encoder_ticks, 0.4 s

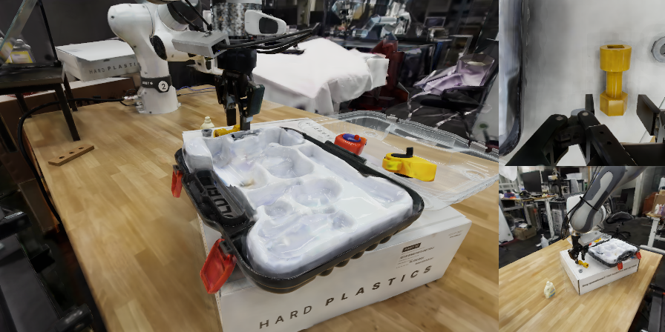R joints -8 22 6 -122 -3 143 11, 575 -23 140, 0 1 -100, 22 97 1, 44. Camera 196 -368 330, 67 55 -50, 64 -77 0
1956,2296,2112,665,2019,3680,2173,44

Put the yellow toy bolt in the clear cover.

1958,2311,2111,664,2015,3696,2173,44
